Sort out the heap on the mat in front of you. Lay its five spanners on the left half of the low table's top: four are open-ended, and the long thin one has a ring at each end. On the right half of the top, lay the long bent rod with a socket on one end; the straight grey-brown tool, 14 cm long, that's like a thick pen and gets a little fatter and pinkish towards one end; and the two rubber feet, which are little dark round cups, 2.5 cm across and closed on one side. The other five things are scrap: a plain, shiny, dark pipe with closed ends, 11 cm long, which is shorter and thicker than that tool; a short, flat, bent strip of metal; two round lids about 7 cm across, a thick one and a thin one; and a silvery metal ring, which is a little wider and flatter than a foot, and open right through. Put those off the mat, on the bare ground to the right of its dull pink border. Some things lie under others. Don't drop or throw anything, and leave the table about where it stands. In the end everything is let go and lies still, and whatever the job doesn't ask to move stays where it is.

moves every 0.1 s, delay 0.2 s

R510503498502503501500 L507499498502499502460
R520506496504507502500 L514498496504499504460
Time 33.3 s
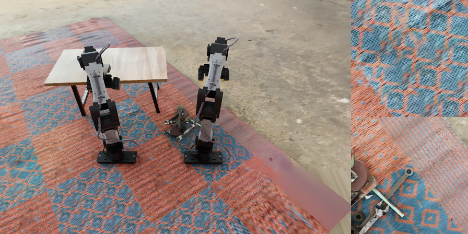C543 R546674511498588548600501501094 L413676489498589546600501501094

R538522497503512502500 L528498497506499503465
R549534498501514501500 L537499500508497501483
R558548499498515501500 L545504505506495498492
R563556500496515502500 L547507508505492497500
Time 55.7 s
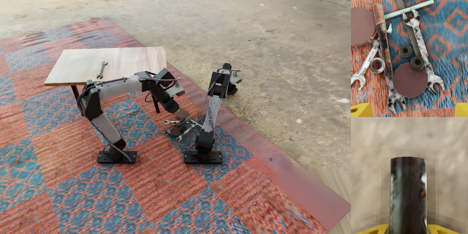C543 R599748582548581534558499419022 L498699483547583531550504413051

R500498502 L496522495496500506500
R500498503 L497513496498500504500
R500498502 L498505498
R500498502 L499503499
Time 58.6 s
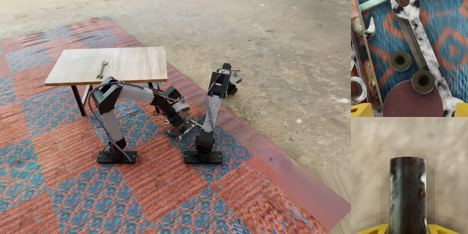C543 R599748582549581534558499419022 L506733488547585524540504408051

R500498502 L508524499500504499500
R500498502 L506518499500503499500
R500498501 L506515499
R500498501 L505511499500503500500
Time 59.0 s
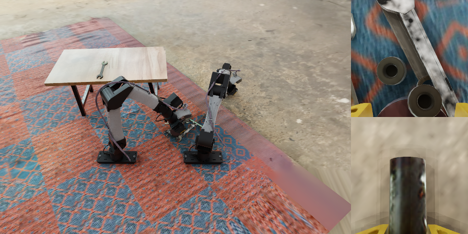C543 R599748582549581534558499419022 L508742489548585523537504407051

R500498501 L505509499
R500498501 L505505498500503499500
R500498501 L505501497500503498500
R500498501 L504499497500503498500
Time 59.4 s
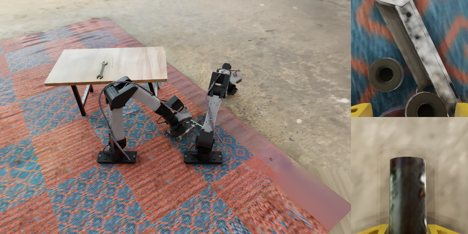C543 R599748582549581534558499419022 L508746489547586522537503407051

R500498501 L504499498500503498500
R500498501 L504499499500503498500
R500498501 L504499499500502498500
R500498501 L503499499
L503499499
L503499499
L503499499
L503499499
L503499499
L503499499
L503498499
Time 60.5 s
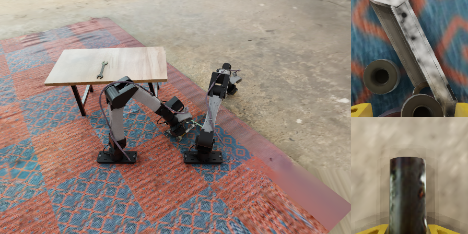C543 R599748582549580534559499419022 L509746488547585521536503407051

L502499499
L502499499
L502499499
L502499499
L502499499
L502499499
hold
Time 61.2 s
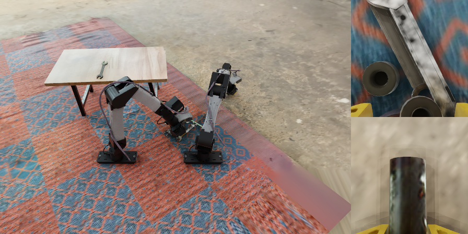C543 R599748582549580534559499419022 L509746488548585521536503407051

hold
hold
hold
L500500500501500500460
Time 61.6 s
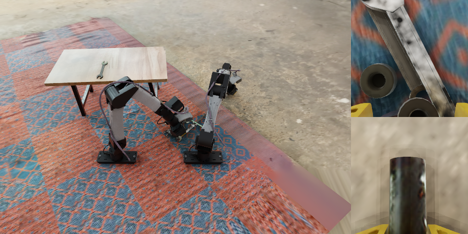C543 R599748582549580534559499419022 L510746488549585521535502406051

L500500501501500500460
L499500501500500500470
L499500501500500501478
L499500501500500500478
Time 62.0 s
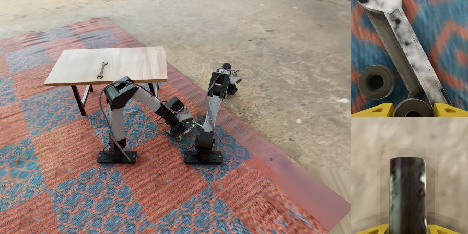C543 R599748582549580534559499419022 L510746488549585521534503406024

L499500501500500500478
hold
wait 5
R500499500500500500515 L508475506502499497490
R500499500500500500515 L516451511504499494490
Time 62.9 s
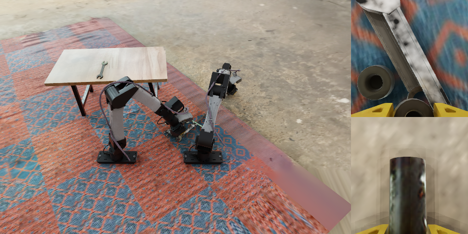C543 R599748582549581534559499419022 L510746488549585520534503406024

R500500500500500500509 L511431515505498493490
R499502498 L506415521507496490490
R499472503503500499500 L490407519506494491490
R500443508507500498500 L476405518506493492490
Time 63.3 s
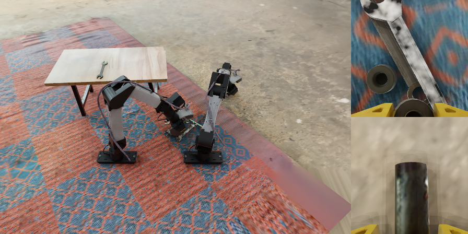C543 R599748583549580535559499419036 L510734488548585520534503406024

R489440497505497501500 L465406517506492492490
R477446485502494504500 L459406518507491492490
R462457473500487504540 L455410519507491493490
R452473467499481503540 L454413520507492493490
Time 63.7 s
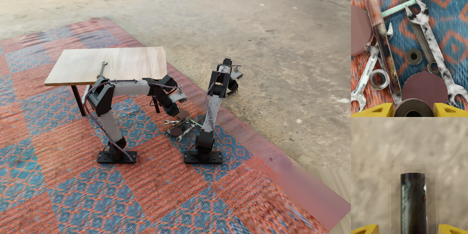C543 R599737582548580537559501419036 L498712492547585525542503409024

R440482458497474503535 L455421524506493495490
R433483450495470503518 L456427527505494497490
R429481444494468503509 L458429531505495497490
R429479442494467503500 L459431535505495497490
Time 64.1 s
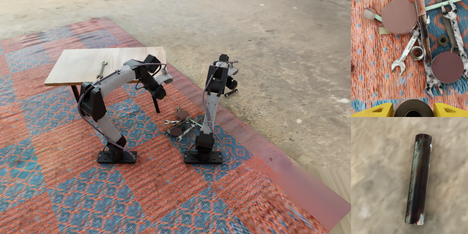C543 R581725570537581546574504433092 L478686499544584532555503417024

R429480443495466503500 L465441538505497497490
R429483442494466503500 L471448539506498497490
R430485442494466502500 L487472546506500499490
R430486443494466502500 L500492554507501500490
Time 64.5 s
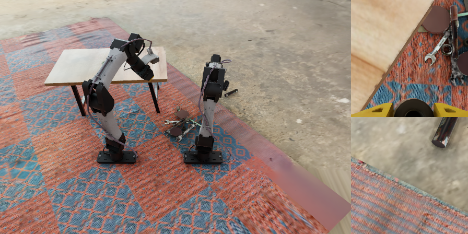C543 R559715552519583552591504460092 L464667511541583537563503422024

R431486443495466502500 L513513545503502502490
R432486443495467502500 L518521535500503503490
R433478447497467501500 L515512524501502502507
R434469452500468501500 L512502520504501502500
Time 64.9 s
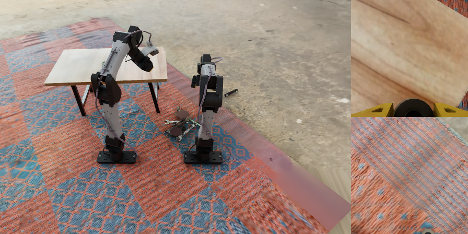C543 R536706534501586552600504492092 L466671527541583538562505422024

R447493454495473498500 L507495517506500501500
R459514456491478495500 L505493513506499501500
R475532471489485494500 L502493509504499501500
R486542482489490493500 L501493506503499501500
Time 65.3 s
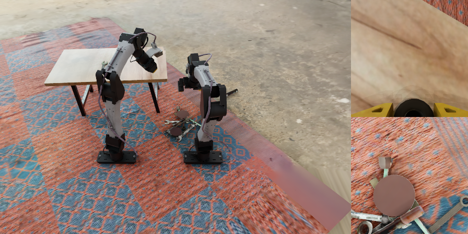C543 R518699520487587548598504519092 L469674532541583537561506421024

R496534491492495494500 L502502501499500500500
R499527493493497495500 L503511495496501500500
R502519493495498497500 L503510495496501500500
R502517493495498497500 L503506496497500499500
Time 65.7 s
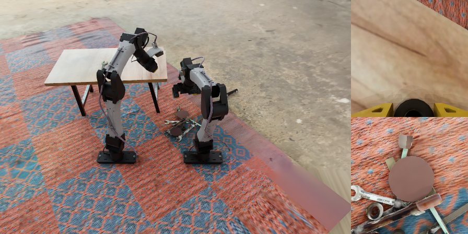C543 R512705516486590541596502529092 L470676533540584536560505421024

R502517493495498497500 L503499498
R502517493495498497500 L503499498
R502517493495499497500 L503499498
R502517493495499498500 L502499498
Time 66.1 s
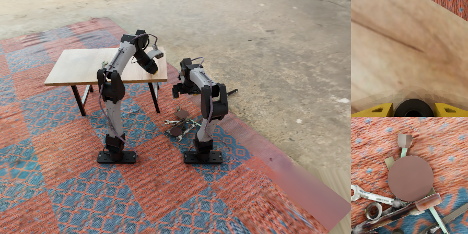C543 R512705516486590541596502529092 L470677533540585535560504420024

R501514494496499498500 L502499498
R501511495497499498500 L502499498
R501511496497499499500 L502499498
R501511496497499499500 L502499498
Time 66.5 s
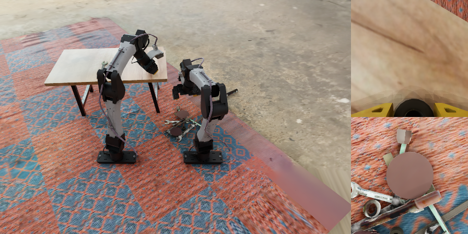C543 R512707515487591540596501529092 L470677533541585534560504420024

R501511495497499499500 L502499498
R501511495497499499500 L502499498
R501511496497499499500 L502499498
R501510496497499499500 L501499498
R501510496497499499500
R500510496497499499500
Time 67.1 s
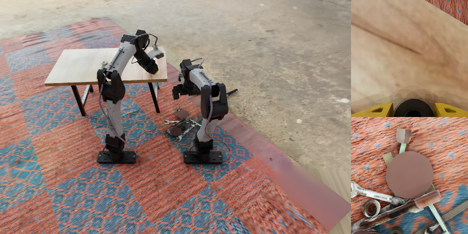C543 R512707515487591539596501529092 L470678532541585534561503420024

R500510496497499499500
R501510496497499499500
R501510496497499499500
R500510496497499499500
R500510496497499499500
R501510496497499499500
R501510496497499499500
R501510496497499499500
R500510496497499499500
R501520498497498500500
R502528501497497502500
R500547504496492502500
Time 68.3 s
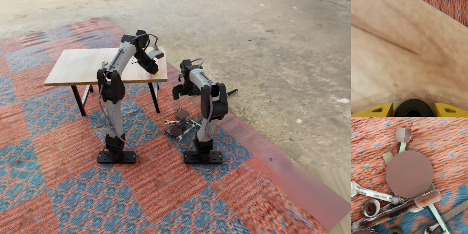C543 R512708516487591540595501530092 L470678532541585534561503420024

R499560506496489501500
R498569505495487500500
R497570503495487500500
R496558501495490501500
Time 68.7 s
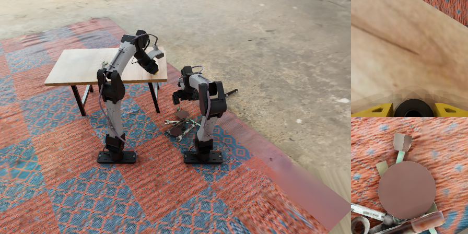C543 R511724520483590540593501537092 L470678532541585534561503420024

R495548497495493501500
R496533496496496501500
R496525496497497501500
R497517495497498499500
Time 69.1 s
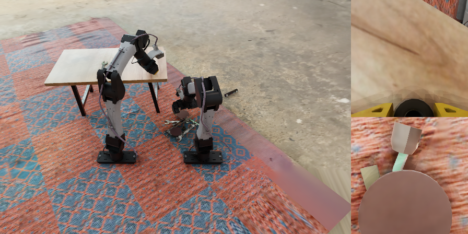C543 R510740522481591537590501544092 L470678532541585534561503420024

R498512494498498498500
R500508493498499498500
R500507493
R501507494
